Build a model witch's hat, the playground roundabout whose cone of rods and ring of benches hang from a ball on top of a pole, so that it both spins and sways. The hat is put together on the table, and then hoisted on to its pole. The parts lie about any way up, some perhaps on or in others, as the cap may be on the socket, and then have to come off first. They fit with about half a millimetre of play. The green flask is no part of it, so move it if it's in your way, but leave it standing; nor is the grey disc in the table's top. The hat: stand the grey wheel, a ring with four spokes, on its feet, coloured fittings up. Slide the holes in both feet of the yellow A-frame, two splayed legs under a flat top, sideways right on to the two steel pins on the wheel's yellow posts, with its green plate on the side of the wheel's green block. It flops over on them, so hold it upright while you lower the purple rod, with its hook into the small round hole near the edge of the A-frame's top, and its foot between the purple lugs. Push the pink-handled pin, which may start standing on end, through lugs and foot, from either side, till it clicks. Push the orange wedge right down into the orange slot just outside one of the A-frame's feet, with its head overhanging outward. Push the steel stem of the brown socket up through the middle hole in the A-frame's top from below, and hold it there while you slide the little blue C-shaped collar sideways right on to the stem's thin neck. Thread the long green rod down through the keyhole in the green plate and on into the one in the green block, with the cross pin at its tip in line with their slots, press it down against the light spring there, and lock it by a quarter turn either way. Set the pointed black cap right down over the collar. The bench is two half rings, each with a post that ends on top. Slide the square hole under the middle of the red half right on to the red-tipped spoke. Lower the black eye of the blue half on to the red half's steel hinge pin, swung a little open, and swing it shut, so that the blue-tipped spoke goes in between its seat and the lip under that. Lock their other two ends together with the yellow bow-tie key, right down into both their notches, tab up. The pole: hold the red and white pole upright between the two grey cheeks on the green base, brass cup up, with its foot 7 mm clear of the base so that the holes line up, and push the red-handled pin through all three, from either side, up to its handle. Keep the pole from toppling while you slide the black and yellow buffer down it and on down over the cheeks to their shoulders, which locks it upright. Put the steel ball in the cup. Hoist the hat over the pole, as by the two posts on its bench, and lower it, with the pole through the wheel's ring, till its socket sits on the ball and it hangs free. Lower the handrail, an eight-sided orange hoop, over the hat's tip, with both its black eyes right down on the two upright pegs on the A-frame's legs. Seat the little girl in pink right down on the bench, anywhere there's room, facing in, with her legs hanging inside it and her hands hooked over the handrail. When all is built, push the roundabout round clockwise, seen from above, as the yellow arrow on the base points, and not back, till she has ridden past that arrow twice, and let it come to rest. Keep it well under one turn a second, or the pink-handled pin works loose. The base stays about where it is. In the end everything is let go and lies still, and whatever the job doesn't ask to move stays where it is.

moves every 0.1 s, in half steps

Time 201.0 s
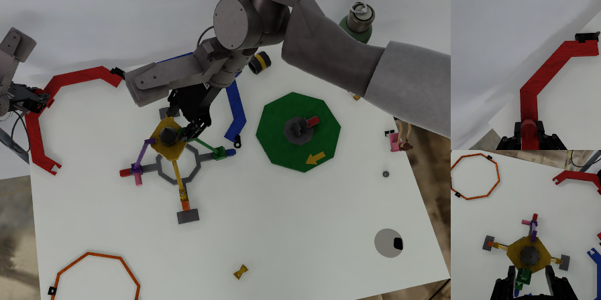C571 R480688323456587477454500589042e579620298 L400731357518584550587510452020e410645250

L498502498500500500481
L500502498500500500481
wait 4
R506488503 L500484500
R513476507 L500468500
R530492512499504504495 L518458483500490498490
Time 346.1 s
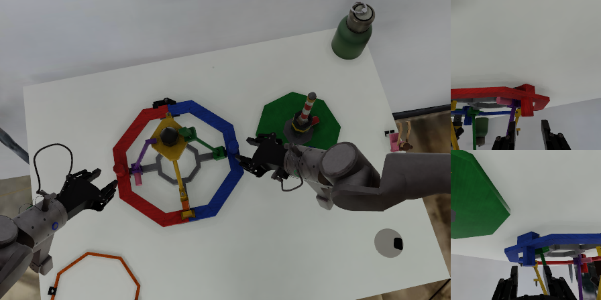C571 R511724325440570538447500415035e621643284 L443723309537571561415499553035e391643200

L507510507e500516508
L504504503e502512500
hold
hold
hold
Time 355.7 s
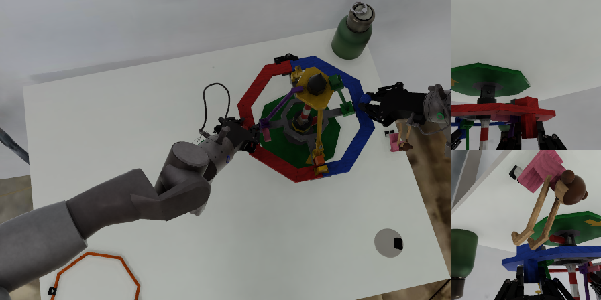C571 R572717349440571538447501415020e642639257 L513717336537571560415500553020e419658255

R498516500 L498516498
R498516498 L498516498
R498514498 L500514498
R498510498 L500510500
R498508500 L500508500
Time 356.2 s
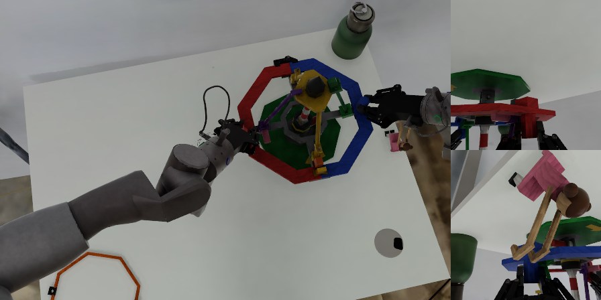C571 R572719349440571538447501415020e642639258 L513720336537571560415500553020e419659255

R498506500 L498506500
R498504498 L498504498
R498504498
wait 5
R500500500500500500514 L500500500500500500514
R500500500500500500507 L500500500500500500508
R500500500500500500505 L500502500500500500506
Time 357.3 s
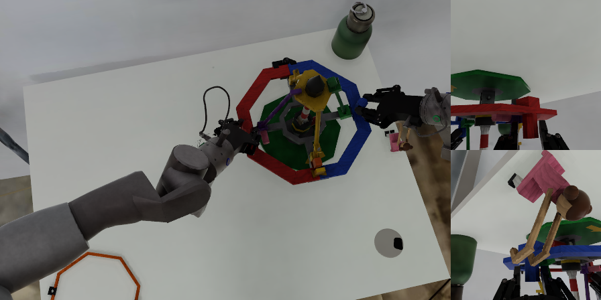C571 R572720349440571538447500415027e642639258 L513720336538571560415500553028e419659255

hold
hold
hold
hold
R503498496 L497498495
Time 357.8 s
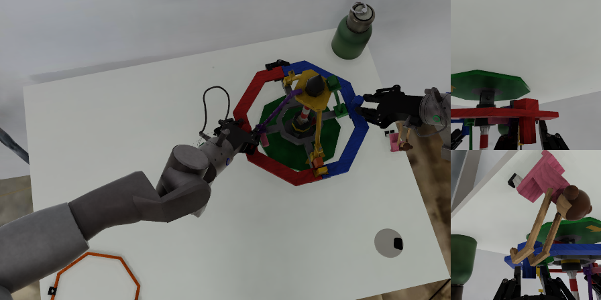C571 R572720349440571538447500415026e642639258 L513720336537571560415500553028e419659255

R507494495 L495494493
R514486492500500500505 L492486488500500500504
R518478491500500500505 L490478486
R522472490 L487470481
R525468488 L486468479
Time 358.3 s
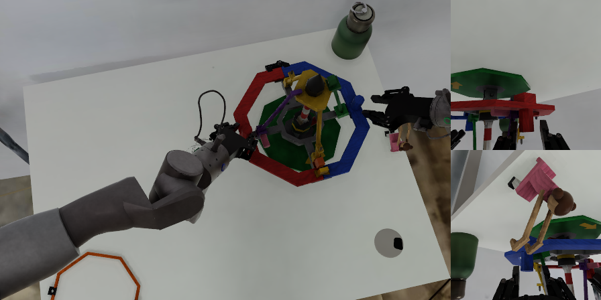C571 R575716346440571537447500415031e643639254 L511717332537571560415500553031e416658253

R520476492 L489474486
R511482496 L494482491
R504490499 L496490497
R502494500 L498494500
L498496502
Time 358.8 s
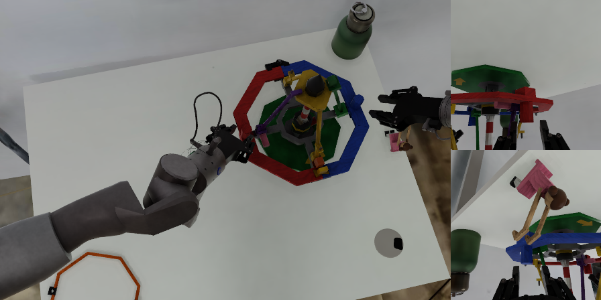C571 R577713345440571538447500415031e645638251 L509714330537571560415500553031e414656251

hold
hold
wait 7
L494490489
L490480480
L475480463493496503500
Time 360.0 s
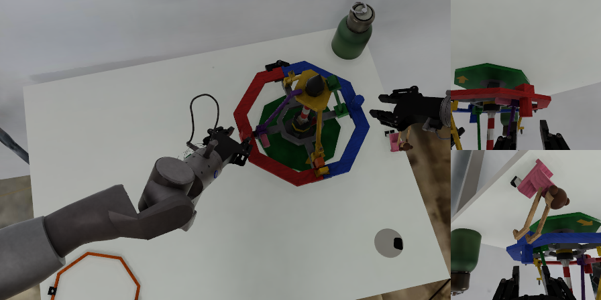C571 R577713345440571538447500415031e645638251 L507712327537572559415501552031e412655249

L465486447487494506500
L471488458489496504500
L471498458487494506500
L463510448480492508500
L469510451482494507500
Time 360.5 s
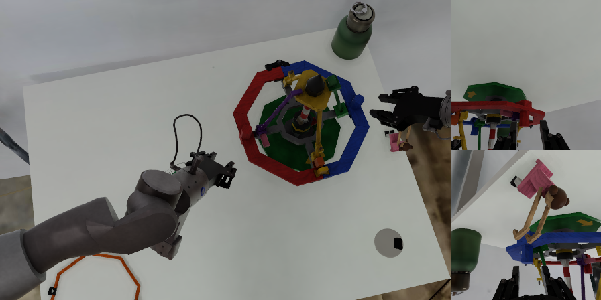C571 R577713345440571538447500415031e645638251 L500712315530581550412503548031e407653245

L466508453484492507500
L464512444480492508500
L469510451482494509500
L466510453482492509500
L462512446478490508500
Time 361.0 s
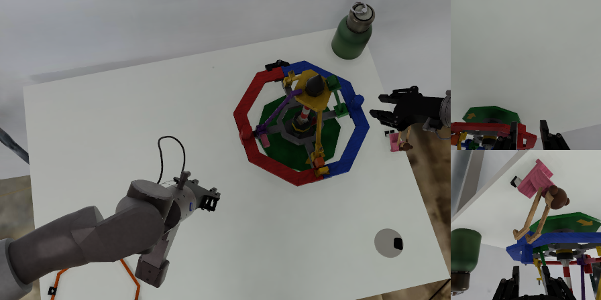C571 R577713345440571538447500415031e645638251 L491715300521591536408505540031e404649242

L464512452482492507500
L464512452482492509500
L462514442478492508500
L466512453482494507500
L464512452482492509500
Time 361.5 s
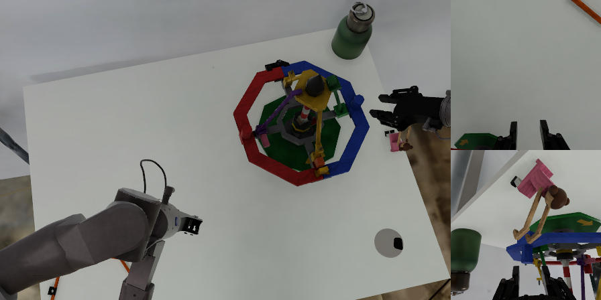C571 R577713345440571538447500415031e645638251 L483717288514597522406506533031e401646238

L462514444478490510500e491460492
L466512453482492509500e491454494
L460512454482492509500
L460514443478492508500
L465512450482492509500
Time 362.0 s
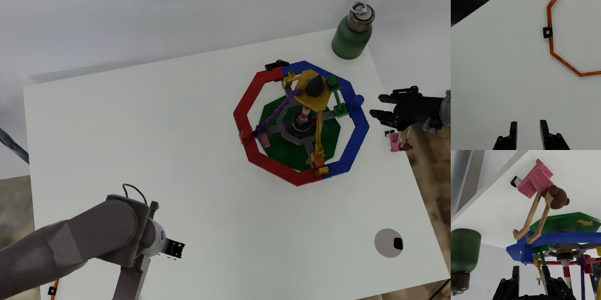C571 R577713345440571538447500415031e645638251 L473721273505600502403505524031e399639235

L465512450482492509500e495464493
L462514444478492508500e496458491
L460512452482492509500
L462512452482492509500
L465512449480492508500e497476493
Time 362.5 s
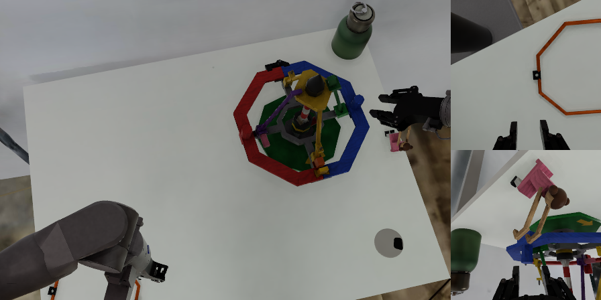C571 R577713345440571538447500415031e645638251 L465724260500599485401502517031e398634233

L468512455482492507500e500468498
L475508473489496506500
L483514481493498505500
L489518484495498503500
L491520484495498503500e506480509
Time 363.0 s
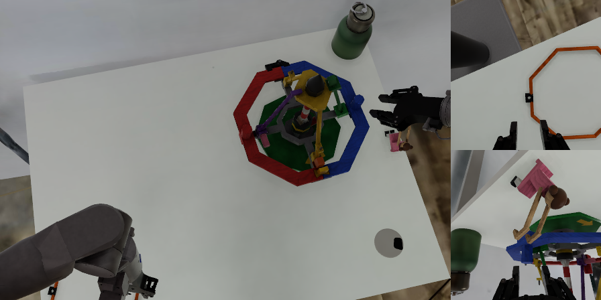C571 R577713345440571538447500415031e645638251 L461726254497597477401500514031e398630232

L492518486e510472512
L487514491497498504500
L491512492
L495512495
L497514493e506494509
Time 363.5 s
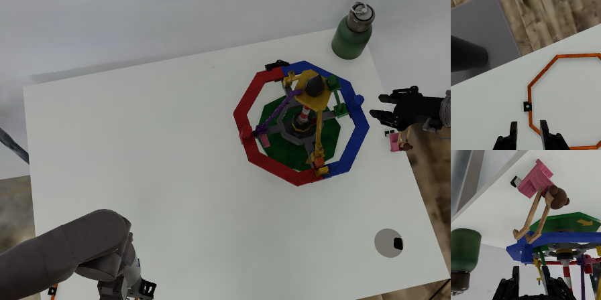C571 R577713345440571538447500415031e645638251 L460730251497597475401500512031e399627234

L499516494e506494509
L496510497
L498504500
hold
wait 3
L499516496
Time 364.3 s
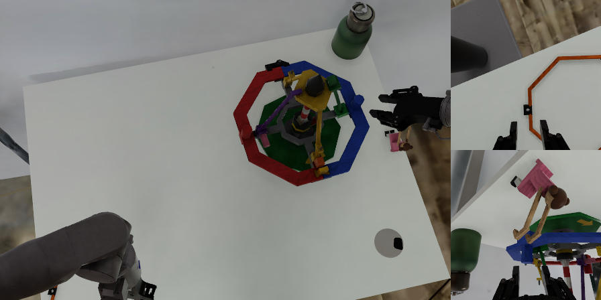C571 R577713345440571538447500415031e645638251 L459731251496597475401499512031e399627235

L497528493
L498528489
L498522491498500500493
L499518494498500500493
L499516494498500500495
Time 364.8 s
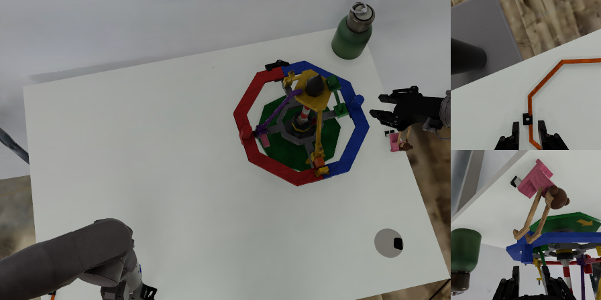C571 R577713345440571538447500415031e645638251 L459737249496597475401500512025e399630236

L499514496
L499512496
L499512496
L501510496
L500506498
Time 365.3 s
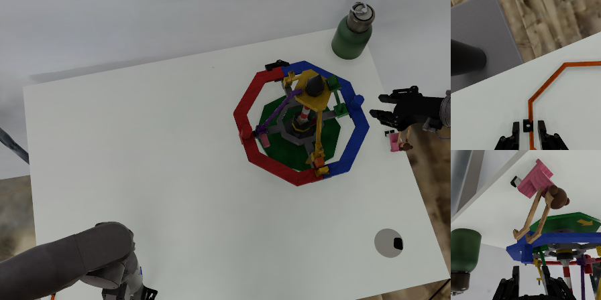C571 R577713345440571538447500415031e645638251 L459740248497597474401500512025e399632236

L500504500500500502475e496512497
L500502500500500500475e497512495
L502500498500500500486
L500500498500500500487
L500500500500500500487
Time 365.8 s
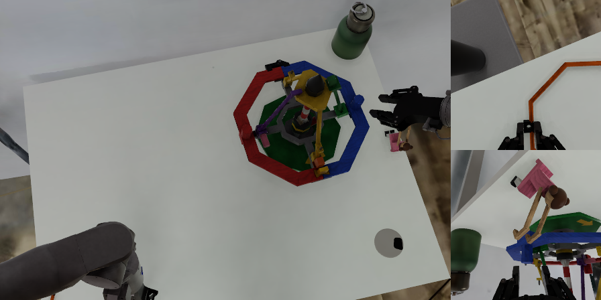C571 R577713345440571538447500415031e645638251 L459740248496597474401499512014e399632236

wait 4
R491486492495500503500 L500484500
R482472486493502507500 L500468500
R463446472487506516489 L523452521505508497490
R449430458479508523489 L544444537509516496490
R431434444472510527492 L563444553512526492490
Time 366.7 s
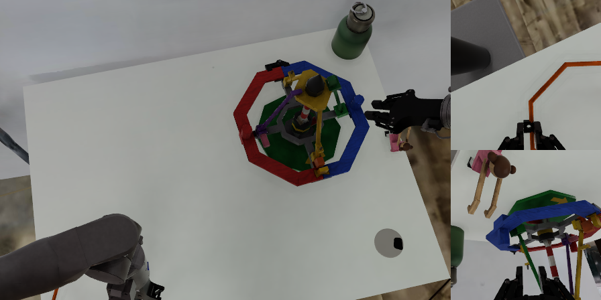C571 R569703338433567531443481420021e646638248 L464731252497597476402501519014e402628239

R423446436468512530500 L572450561512530490490
R418464429465510534500 L577454564512530490490e551462561
R420472428465512534500 L577454564514528490490e554464557
R421486424463512534500 L575454563514528492490
R419490421463512534500 L578454562512528492490
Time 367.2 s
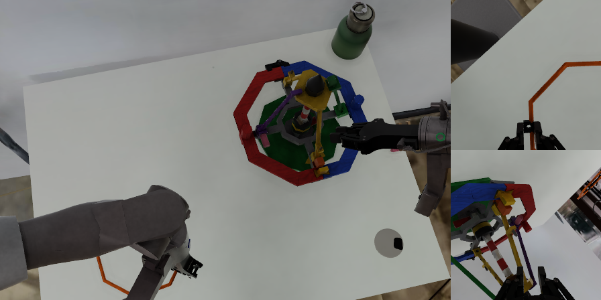C571 R548693321417552521447441438020e647638244 L483720266500599486410506544014e413621251

R419496423461512533500 L580454562512530490490
R417498421461510533500 L580454562512530490490
R417506421461510533500 L567462554510524492490
R416512419461512533500 L557468543510518492490
R420538419461510531500 L537480528505510495490
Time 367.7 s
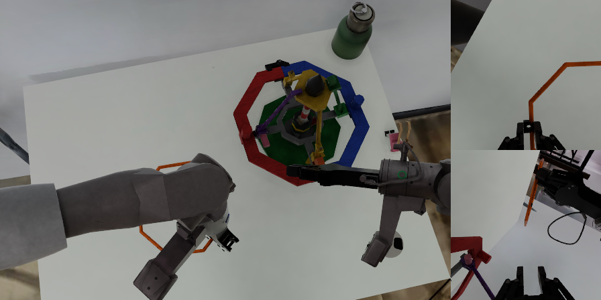C571 R527692303406530519466412468020e646639247 L499711279505600494422507562014e423619259

R424560420462508529500 L524488515503506496490
R432564442472506519500 L511494506
R436556463482502511500 L506498501
R454532485491500504500e476538540
R471520494e486532518 Le508486502
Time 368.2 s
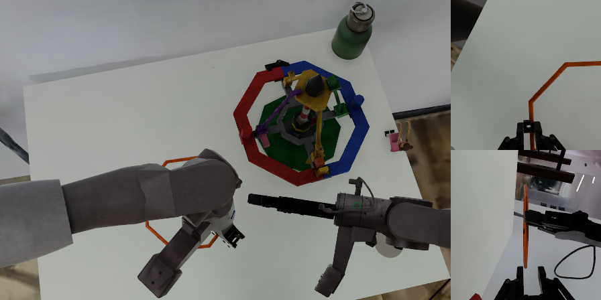C571 R512702294404520518477404484020e640645261 L501710280506600495423508564014e424619260

R488510500 Le508486502
R496508499
R500504502
hold
hold
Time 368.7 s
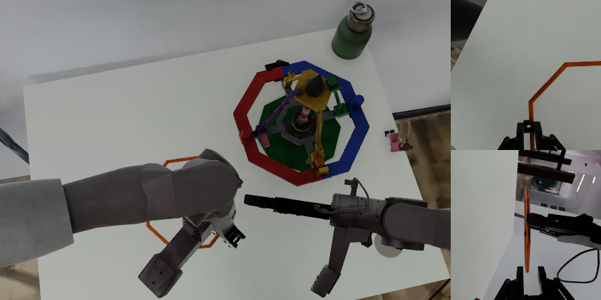C571 R511703294404520518477404484020e639647261 L501710280506600495423508564014e425618260

hold
hold
hold
hold
R487504502
R475508501
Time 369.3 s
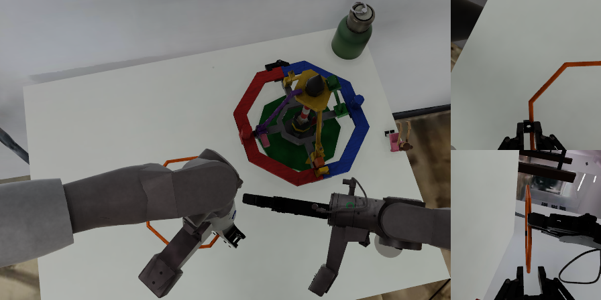C571 R510704295404520519477404485020e639647262 L501710280506600495423508564014e425618260

R474508499
R480506500
R483504503
R483502503
R485502501
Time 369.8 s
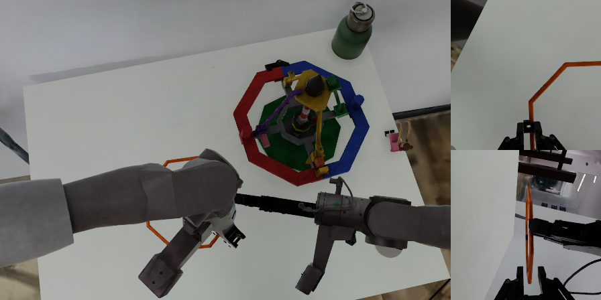C571 R505705295404520518477404485020e635650267 L501710280506600495423508564014e425618260

R488502500498498502493
R487504502498498500493
R492502500500500500495
R494500501
R496498499500500500486
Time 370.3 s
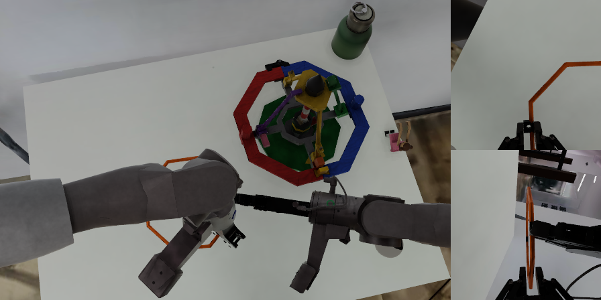C571 R503706296404520518477404485013e634651268 L501710280506600495423508564014e425618260

R498498498500500500487
R500498498500500500495
R500498498500500500495
R500500498500498500495
hold
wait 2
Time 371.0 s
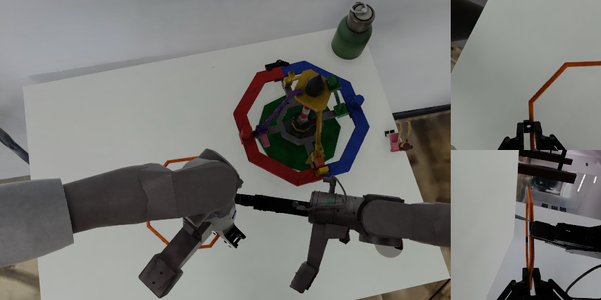C571 R503706296404521518477404485006e634651268 L501710280506600495423508564014e425618260

hold
L500500500500500500514
L500500500500500500507
L500500500500500500505
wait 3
L500494500
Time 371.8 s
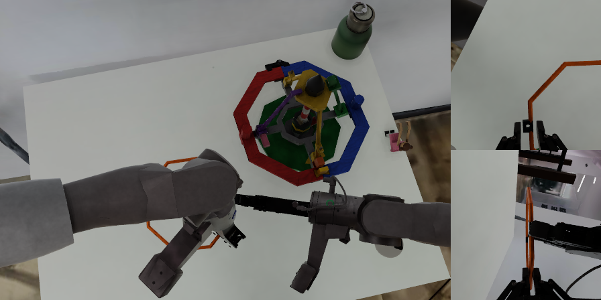C571 R503706295404521517477404485006e634651268 L501710280506600495423508564021e425618260

L500490502
L498480502500500500505
L498472502500500500505
L497464504
L499460504
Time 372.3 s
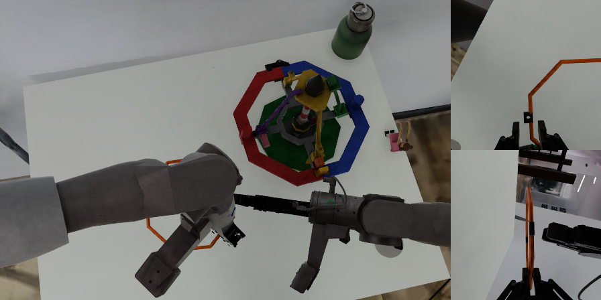C571 R503706295404521517477404485006e634651268 L501704280506600494423508564025e425613259

L499468506e504466489
L499480506e506474491
L498492502
hold
hold
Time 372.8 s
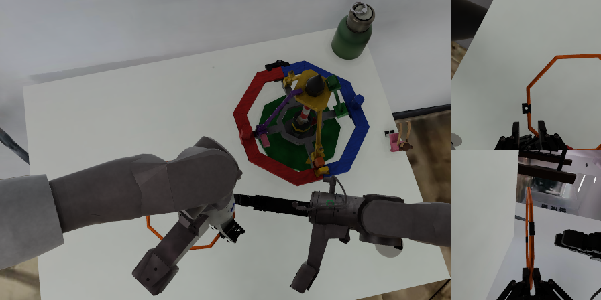C571 R503706295404521517477404485006e634651268 L500700281506600495423508564025e426609257

hold
L496496501498494498500
L489494506499486494500
L477486514498470487500
L468480516495458483500
R509488508498502502495 L461476521494452480500
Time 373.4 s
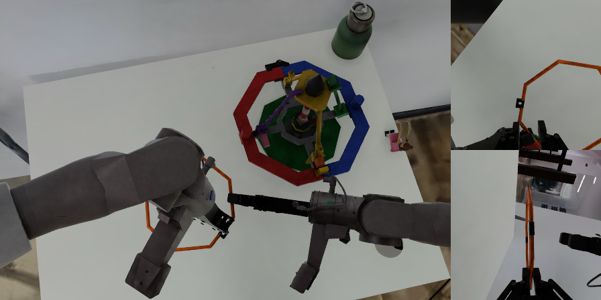C571 R503706296404521517477404486006e634650268 L496697283517598495412518544025e417609250

R516476513498504502495 L459476523494450478500
R527450530497510504495 L457476522494448477500
R537432540495514505495 L457474522494448477500
R547420550495518505495 L459474523494448478500
R553416553495520505495 L459474523494448478500
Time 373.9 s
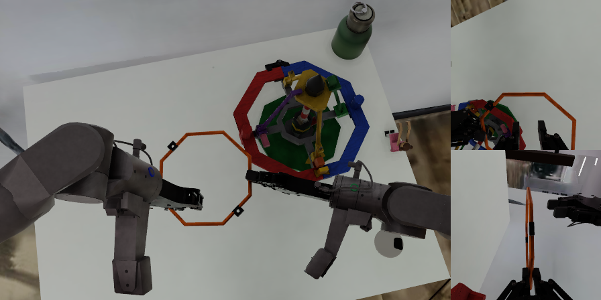C571 R512693305406519527479403493006e641644259 L487690289538593502407538500025e404612235

R559416554497520507495 L464480518496456481500e458530441
R563422555497520507495 L469484514497464485500e467530451
R567430554496522509495 L482490507498478489500
R569432552498522510495 L489494504499488494500
R576440551498522510495 L496498501498494498500
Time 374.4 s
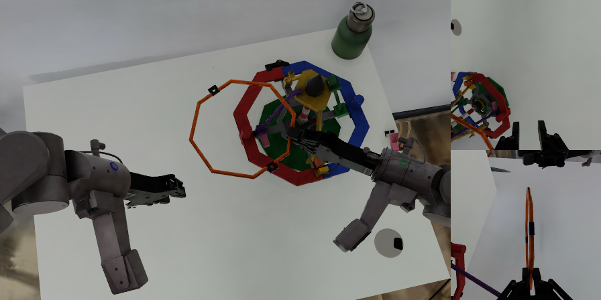C571 R529675318411513544486401501006e647638244 L481687292545589509414546478025e398617226

R579444554498524510495
R584452553500524512495
R586460551502524513495
R593478548502526513495
R596488543502526513495e502474468
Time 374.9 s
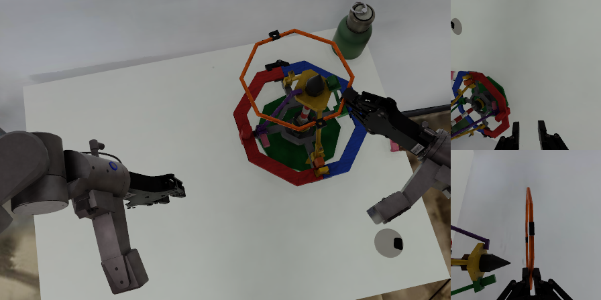C571 R547665330420504560496400502006e649635232 L481687292545589509414546478025e397617225

R574532530498520508495e501480496
R548574517497512504495
R518606503
R503618496
R495624493
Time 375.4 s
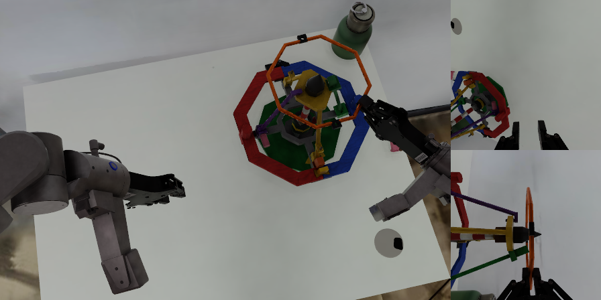C571 R559681334427500568501400501006e648635238 L481687292545589509414546478025e397617225

R495624493
R497604493
R495586493
R497556495
R497536495
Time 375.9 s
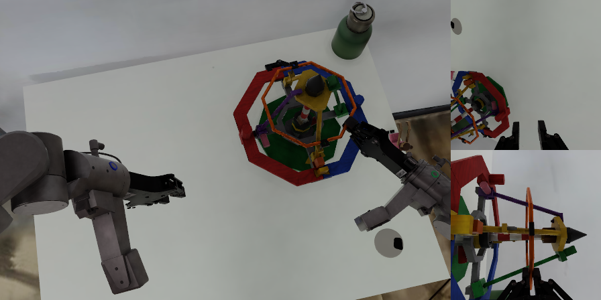C571 R558704333426501568501400502006e644643251 L481687292545589509414546478025e397617225

R498516498
R498508500
R500502500
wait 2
R500502498
R498504498
R498506498
R500510500
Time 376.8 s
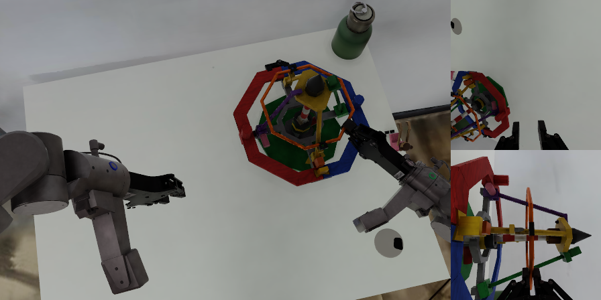C571 R558706333426501567501400502006e644644253 L481687292545589509414546478025e397617225

R500510500
R500508500
R500506500
R500506500
R498506500
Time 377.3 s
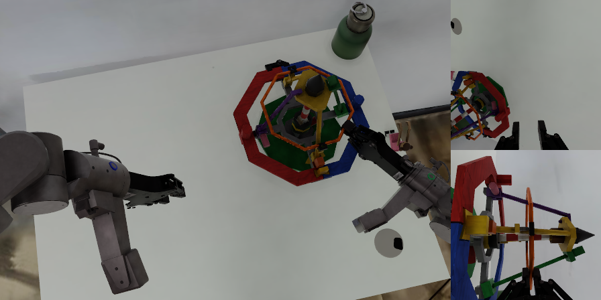C571 R558707333426501567501400502006e643645253 L481687292545589509414546478025e397617225

R500506500
R500506500
R500506498
R498506498
R500506500
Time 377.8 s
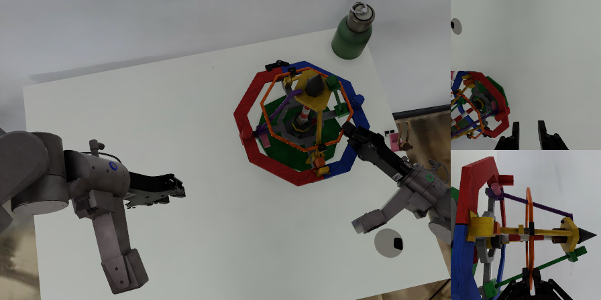C571 R558708333426501567501400502006e643645254 L481687292545589509414546478025e397617225

R500508500
R500508500
R498508500
R500506500
R500506500
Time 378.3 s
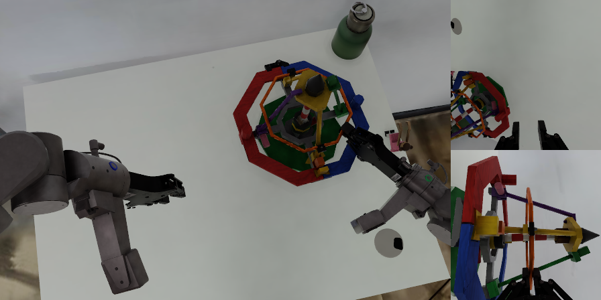C571 R558710333426501567501400502006e642646255 L481687292545589509414546478025e397617225

hold
hold
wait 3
R500500500500500500514
R500500500500500500508
R500500500500500500505
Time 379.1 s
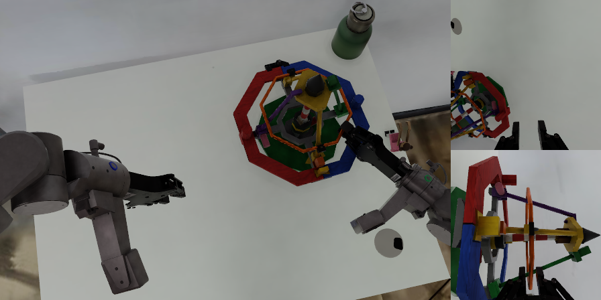C571 R558710333426501567501400503014e642646255 L481687292545589509414546478025e397617225

hold
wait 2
R503500496
R507500493
R515500485500500500505
R520500479500500500505
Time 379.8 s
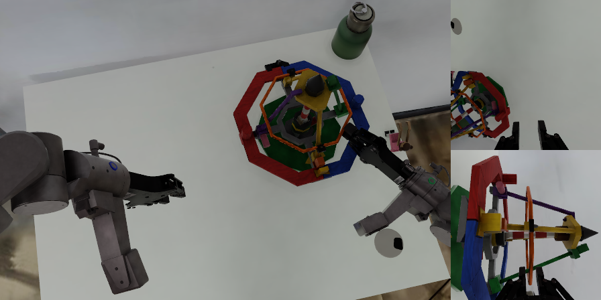C571 R560710331427501568501400502016e643646254 L481687292545589509414546478025e397617225

R513500484
R509500487
R509498487
R511498486
R511498486
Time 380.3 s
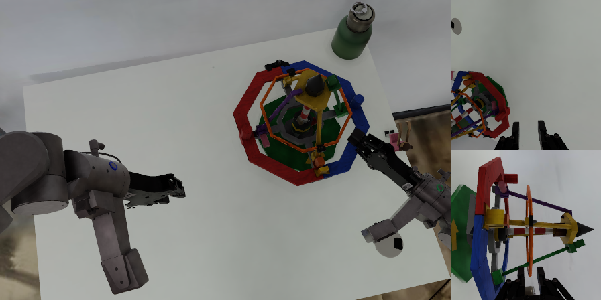C571 R563710329427501568501400502017e644644252 L481687292545589509414546478025e397617225

R509498487
R508500489
R506498489
R504498491
R501498494
